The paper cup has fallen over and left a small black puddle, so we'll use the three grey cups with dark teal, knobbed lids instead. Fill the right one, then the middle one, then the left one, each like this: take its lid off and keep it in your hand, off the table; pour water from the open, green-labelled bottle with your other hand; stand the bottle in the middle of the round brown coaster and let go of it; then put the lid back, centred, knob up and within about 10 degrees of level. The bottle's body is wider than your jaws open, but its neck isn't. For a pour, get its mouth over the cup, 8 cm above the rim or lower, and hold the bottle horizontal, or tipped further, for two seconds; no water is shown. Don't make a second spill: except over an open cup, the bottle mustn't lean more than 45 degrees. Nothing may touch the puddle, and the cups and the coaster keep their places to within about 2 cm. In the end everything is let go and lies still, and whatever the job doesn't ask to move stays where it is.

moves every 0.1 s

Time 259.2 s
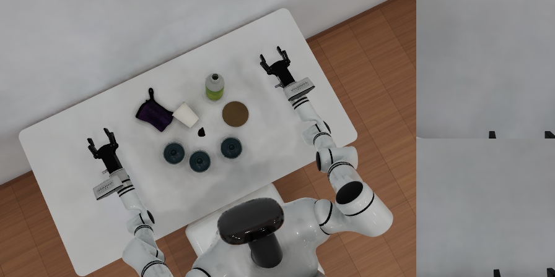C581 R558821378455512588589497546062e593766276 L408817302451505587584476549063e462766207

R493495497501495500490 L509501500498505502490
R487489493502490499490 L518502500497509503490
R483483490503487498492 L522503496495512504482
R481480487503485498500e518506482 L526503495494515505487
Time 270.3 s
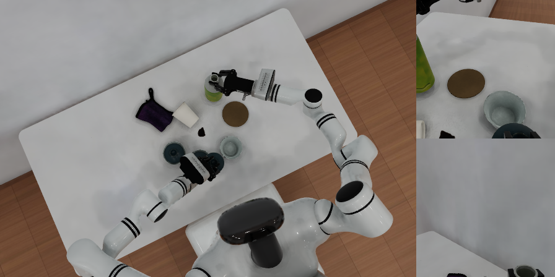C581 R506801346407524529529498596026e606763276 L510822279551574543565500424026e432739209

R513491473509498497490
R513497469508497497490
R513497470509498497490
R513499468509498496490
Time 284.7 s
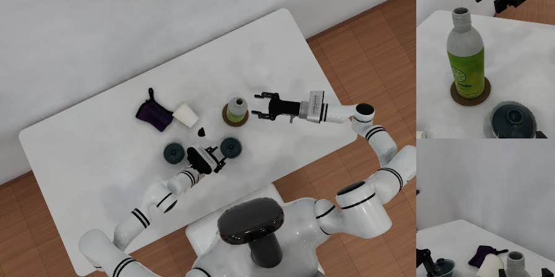C581 R541801324405524517518500598049e632750268 L513824285548575544568500427041e436743213

L465497481499496502500
L477499488499497501500
L477499488499496501500
L475498485499496501500
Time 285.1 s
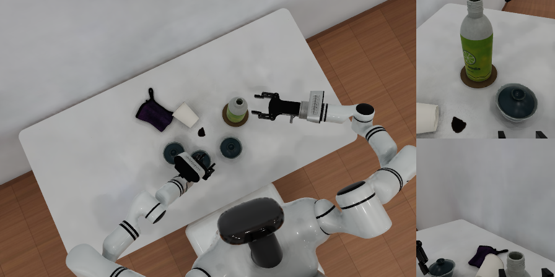C581 R541801324405524517518500598049e632750268 L503823279545577546572499430041e431740205

L472501485498496502500
L478500488499497502500
L488500493
L490500494499498501500
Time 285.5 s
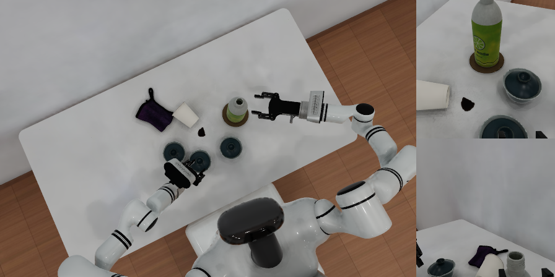C581 R541801324405524517518500598049e632750268 L495824275542578546574500433041e429737199

L489499494499497501500
L488500493
L490500494500498501500
L493500495
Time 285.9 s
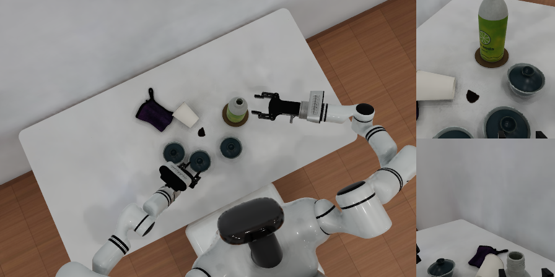C581 R541801324405524517518500598049e632750268 L492823273539579547576500436041e428736196

L493500496499499500500e497495497
L493500496
L492500496500499501500
L494500497
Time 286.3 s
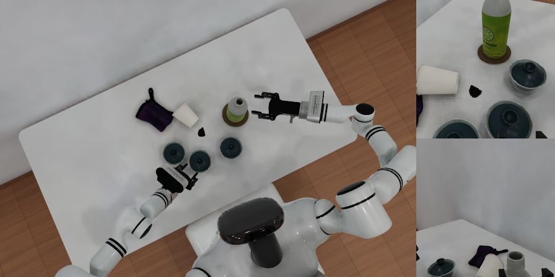C581 R541801324405524517518500598049e632750268 L489823271538579547578500437041e427734194

L498500498
hold
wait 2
L506506508
L513511516
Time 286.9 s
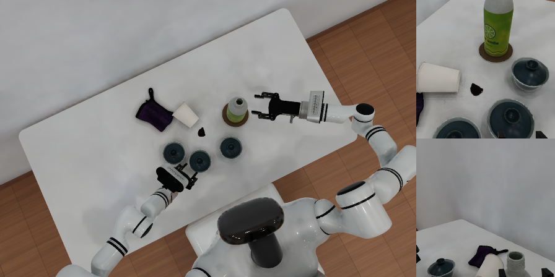C581 R541801324405524517518500598049e632750268 L489825273537580547578500437041e428736195

L513506512
L512507510
L508512511
L510512510
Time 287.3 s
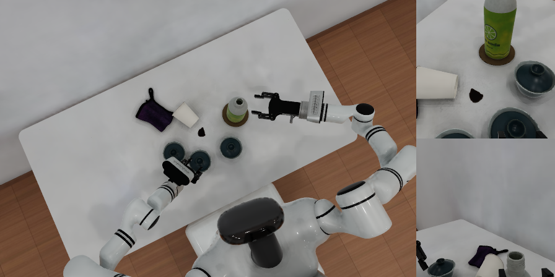C581 R541801324405524517518500598049e632750268 L493829277538580547578500438041e431741199

L509508507
L507506506
L506506505
L505506505
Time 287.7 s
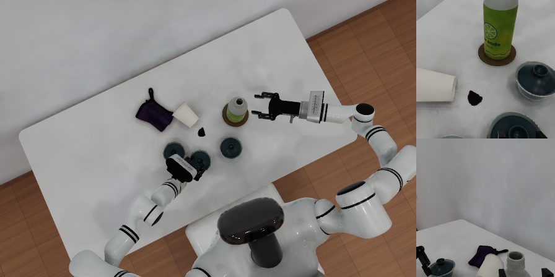C581 R541801324405524517518500598049e632750268 L495832279538580547578500437041e433744201

L506505505
L504503503
L504503502
L503505503
